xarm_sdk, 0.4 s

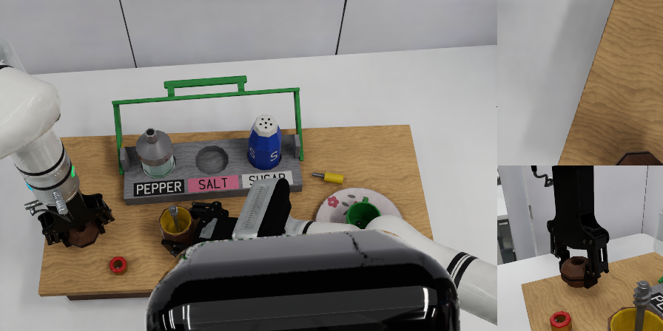R 348 108 140, 35 82 -46, 92 -40 0, 46. L 354 249 148, -1 0 -100, 34 -94 0, 46. Camera -26 35 971, 50 -4 -87, -7 -100 0
right.set_servo_cartesian([348.1, 108.4, 140.3, -179.4, -62.8, 66.1])
right.set_gripper_position(648)
left.set_servo_cartesian([353.8, 249.1, 147.7, -179.8, 0.4, 19.8])
left.set_gripper_position(642)

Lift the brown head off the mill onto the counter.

right.set_servo_cartesian([347.9, 108.6, 140.3, -179.3, -62.8, 66.0])
right.set_gripper_position(22)
left.set_servo_cartesian([354.6, 259.0, 117.8, -179.8, 0.4, 17.8])
left.set_gripper_position(0)
